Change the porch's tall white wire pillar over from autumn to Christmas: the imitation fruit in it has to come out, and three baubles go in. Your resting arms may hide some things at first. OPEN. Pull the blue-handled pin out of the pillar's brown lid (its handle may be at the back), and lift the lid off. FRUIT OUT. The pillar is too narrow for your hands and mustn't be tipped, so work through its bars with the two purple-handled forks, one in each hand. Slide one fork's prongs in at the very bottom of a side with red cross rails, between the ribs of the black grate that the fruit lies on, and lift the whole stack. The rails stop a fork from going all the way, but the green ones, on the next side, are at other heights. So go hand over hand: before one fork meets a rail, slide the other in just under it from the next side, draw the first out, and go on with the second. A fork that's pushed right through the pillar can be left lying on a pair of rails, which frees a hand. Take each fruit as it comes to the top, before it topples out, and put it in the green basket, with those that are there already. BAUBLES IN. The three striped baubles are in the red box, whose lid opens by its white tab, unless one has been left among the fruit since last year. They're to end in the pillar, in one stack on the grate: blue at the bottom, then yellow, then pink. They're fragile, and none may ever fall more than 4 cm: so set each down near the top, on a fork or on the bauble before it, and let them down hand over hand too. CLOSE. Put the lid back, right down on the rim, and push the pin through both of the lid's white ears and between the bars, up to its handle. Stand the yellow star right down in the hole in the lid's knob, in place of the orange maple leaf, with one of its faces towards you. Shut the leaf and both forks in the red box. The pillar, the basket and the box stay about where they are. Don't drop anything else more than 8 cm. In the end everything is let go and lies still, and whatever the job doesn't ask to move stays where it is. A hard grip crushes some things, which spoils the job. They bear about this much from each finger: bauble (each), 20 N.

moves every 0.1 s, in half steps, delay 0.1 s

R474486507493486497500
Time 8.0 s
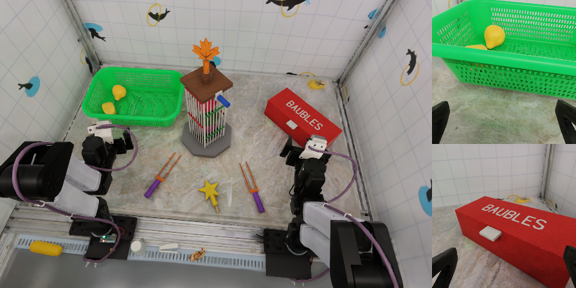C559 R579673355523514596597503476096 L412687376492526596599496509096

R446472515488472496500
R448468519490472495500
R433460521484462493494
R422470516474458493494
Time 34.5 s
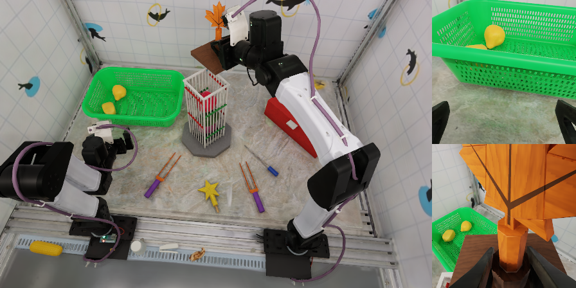C559 R505610396441531574578500562028 L412687376492526596599496509096

R522480543509494504500
R522492543511496503500
R524498549514498503500
R531498565518500505500
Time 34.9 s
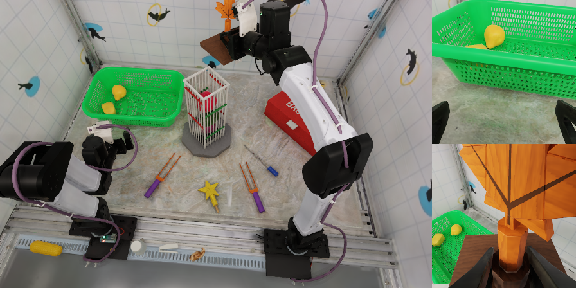C559 R511611405442531575579501561028 L412687376492526596599496509096

R527488558519500504500
R524490553522502505500
R519490549525502506500
R522496557528504506500
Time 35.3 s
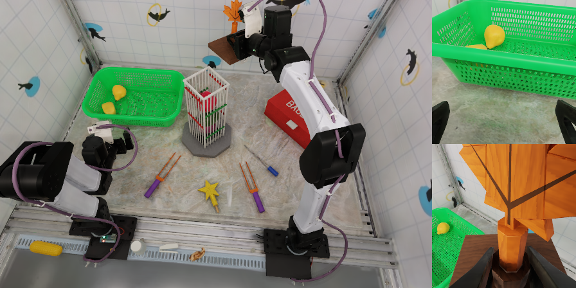C559 R517618414445532577582501558028 L412687376492526596599496509096

R517502546523502507500
R517532546517504504500
R516548544514506503500
R519556549515508505500
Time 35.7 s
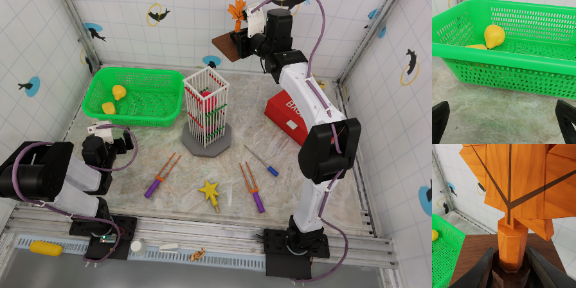C559 R520620420447527580583499555028 L412687376492526596599496509096

R518538540514508503500
R520540539514510503500
R520540539517512504500
R522552543517514504500
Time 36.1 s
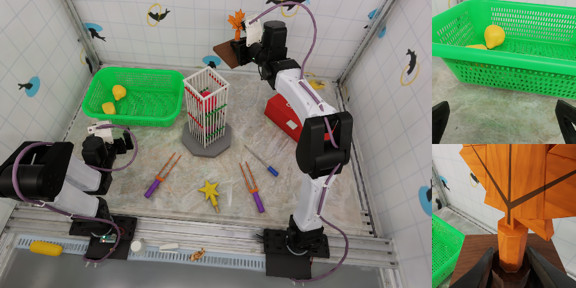C559 R521632425449528581584499554028 L412687376492526596599496509096

R521542537515512505500
R521550537512514504500
R521548537513516506500
R522554538515518505500
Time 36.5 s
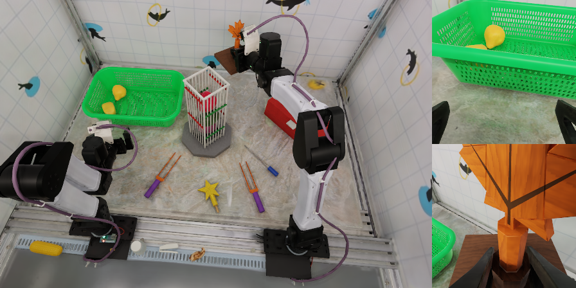C559 R522643429452527583586498550028 L412687376492526596599496509096

R519544530513516506500
R515552528510516505500
R513550528511516507500
R511558529513518506500
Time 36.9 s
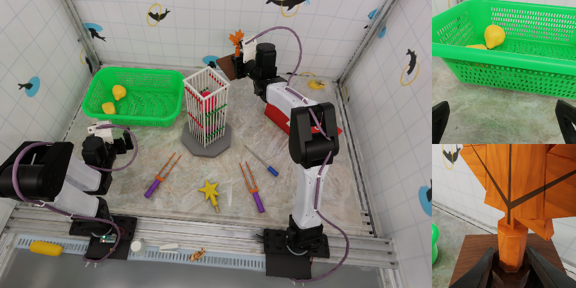C559 R524654433457528586589498545028 L412687376492526596599496509096

R509550522510516505500
R508556521510516505500
R503556519510516505500
R497562521510516505500
